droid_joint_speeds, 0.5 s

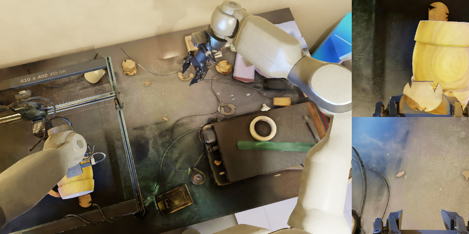R joints 41 57 -92 58 47 -6 -72, 606 -158 197, -6 37 -93, 99 15 0, 58. L joints 102 63 -42 -111 14 -23 30, 445 293 186, 14 14 -98, -4 99 14, 58. Camera 173 29 1163, 29 -10 -95, -31 -95 0

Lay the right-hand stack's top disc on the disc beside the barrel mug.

[0.00, 0.00, 0.00, 0.00, 0.00, 0.00, 0.00, 0.34, -0.44, -0.06, 0.75, -0.35, 0.30, -0.05, -0.60, 0.43]
